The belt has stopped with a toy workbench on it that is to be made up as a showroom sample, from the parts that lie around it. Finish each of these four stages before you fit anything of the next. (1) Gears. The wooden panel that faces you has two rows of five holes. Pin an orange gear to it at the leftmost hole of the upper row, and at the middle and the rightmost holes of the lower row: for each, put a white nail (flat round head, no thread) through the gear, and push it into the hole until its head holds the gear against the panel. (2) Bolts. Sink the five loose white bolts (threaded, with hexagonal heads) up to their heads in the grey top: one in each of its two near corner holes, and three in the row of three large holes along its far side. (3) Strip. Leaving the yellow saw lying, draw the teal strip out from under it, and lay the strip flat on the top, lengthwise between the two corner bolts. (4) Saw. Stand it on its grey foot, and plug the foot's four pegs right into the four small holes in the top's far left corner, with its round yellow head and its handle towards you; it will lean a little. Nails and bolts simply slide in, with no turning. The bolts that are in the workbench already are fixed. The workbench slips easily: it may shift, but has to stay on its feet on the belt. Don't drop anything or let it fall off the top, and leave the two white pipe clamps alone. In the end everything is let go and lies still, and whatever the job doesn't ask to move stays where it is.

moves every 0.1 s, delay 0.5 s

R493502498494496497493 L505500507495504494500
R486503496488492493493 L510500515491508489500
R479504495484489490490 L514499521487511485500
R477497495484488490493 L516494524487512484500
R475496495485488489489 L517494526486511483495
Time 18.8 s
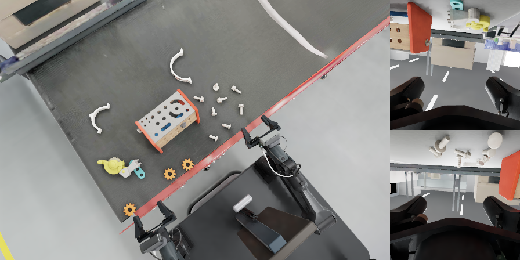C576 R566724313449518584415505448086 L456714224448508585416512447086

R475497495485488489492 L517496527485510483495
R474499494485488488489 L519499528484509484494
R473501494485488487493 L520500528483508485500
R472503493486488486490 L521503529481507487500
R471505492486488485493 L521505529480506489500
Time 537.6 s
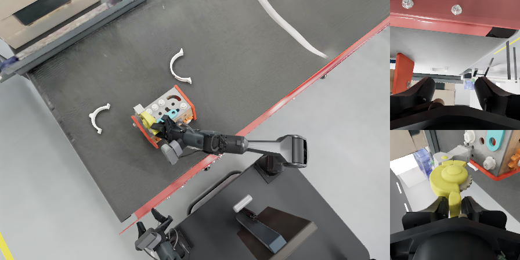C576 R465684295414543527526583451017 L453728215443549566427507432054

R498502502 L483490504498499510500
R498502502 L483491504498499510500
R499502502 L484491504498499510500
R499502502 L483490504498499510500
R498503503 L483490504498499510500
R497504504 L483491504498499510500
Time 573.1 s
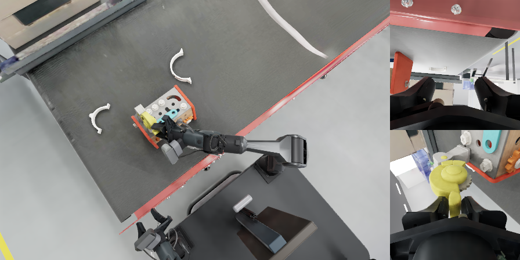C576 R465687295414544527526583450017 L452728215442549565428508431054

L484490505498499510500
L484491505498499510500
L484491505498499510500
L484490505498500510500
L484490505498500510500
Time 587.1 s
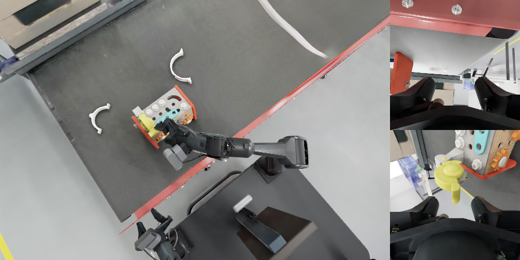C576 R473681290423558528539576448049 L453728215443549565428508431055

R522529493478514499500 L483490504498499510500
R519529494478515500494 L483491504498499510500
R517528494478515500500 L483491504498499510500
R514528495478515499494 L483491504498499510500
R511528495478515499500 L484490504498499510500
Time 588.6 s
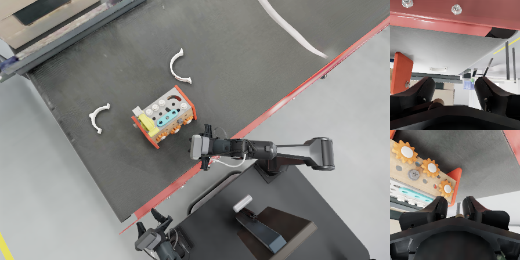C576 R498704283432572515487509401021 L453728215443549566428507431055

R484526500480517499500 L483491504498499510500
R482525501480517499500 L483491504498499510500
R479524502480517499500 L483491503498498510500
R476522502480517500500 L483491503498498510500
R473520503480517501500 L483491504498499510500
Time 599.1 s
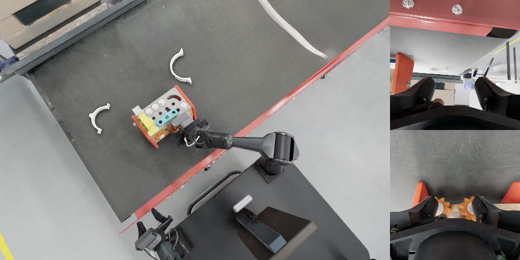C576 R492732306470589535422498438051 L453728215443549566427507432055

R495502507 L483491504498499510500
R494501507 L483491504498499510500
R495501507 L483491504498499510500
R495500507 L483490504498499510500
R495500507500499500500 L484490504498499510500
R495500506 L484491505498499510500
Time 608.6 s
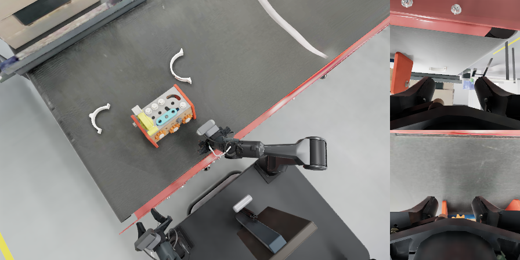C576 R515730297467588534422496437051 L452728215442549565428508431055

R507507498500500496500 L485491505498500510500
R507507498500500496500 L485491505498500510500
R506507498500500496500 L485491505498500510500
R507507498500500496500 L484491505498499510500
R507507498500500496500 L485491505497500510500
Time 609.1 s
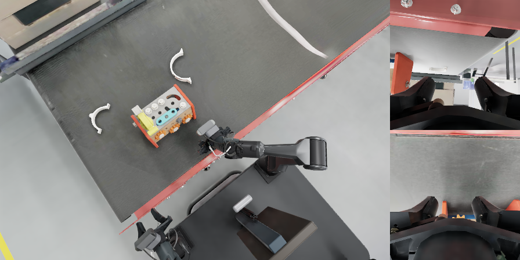C576 R515730297468588534422496437051 L452728215442549565428507431055

R506507498500500496500 L485491505497500510500
R507507498500500496500 L484491505497500510500
R507508498500500496500 L484490505497499510500
R507508498500500496500 L484491505498499510500
R506507498500500496500 L485491505497500510500
R506507498500500496500 L485491505497500510500
R506507498500500496500 L485491505498500510500
R506507498500500496500 L484491505498499510500
R506507498500500496500 L484491505498499510500
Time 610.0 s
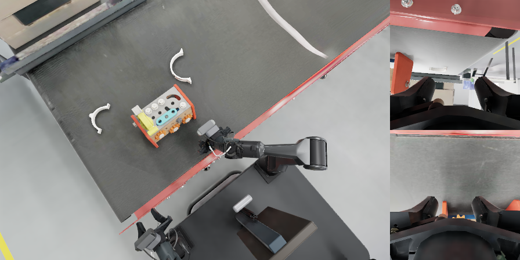C576 R515730297468588534422496437051 L452728215442549565428507431055

R506507498500500496500 L484490505498499510500
R506506499500500496500 L484491505498500510500
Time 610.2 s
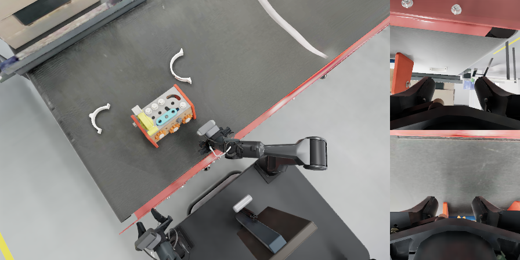C576 R516731297468588534422497437051 L453728215443549565428507431055

done
